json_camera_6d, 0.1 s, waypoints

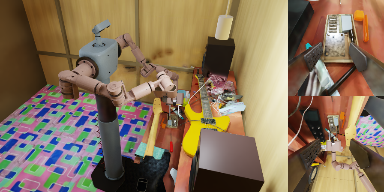R 161 27 1489, 20 43 88, -97 -3 24, 62. L 251 156 1790, -7 99 -15, -99 -5 14, 59. Camera 1170, 0 -83 -56
{"right": {"position": [0.161, 0.027, 1.489], "rotation": [-0.130, 0.901, -0.414, -0.971, -0.032, 0.235], "gripper": 0.062}, "left": {"position": [0.251, 0.156, 1.790], "rotation": [-0.129, -0.158, -0.979, -0.989, -0.047, 0.138], "gripper": 0.059}}

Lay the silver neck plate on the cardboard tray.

{"right": {"position": [0.160, 0.027, 1.490], "rotation": [-0.126, 0.900, -0.417, -0.973, -0.030, 0.227], "gripper": 0.062}, "left": {"position": [0.253, 0.137, 1.779], "rotation": [-0.135, -0.152, -0.979, -0.989, -0.044, 0.143], "gripper": 0.058}}
